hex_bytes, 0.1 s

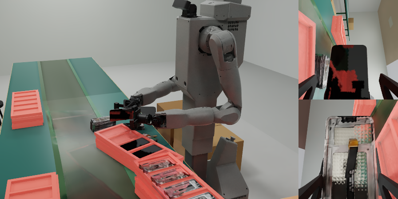R -146 739 1783, -25 2 -97, -3 100 3, 76. L -145 734 1715, -93 5 37, -3 -100 5, 89. Camera 943, 0 34 94, 100 0 0

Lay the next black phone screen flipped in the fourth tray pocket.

7F77EE81F81D80A8324717F480A8257E17F9801000
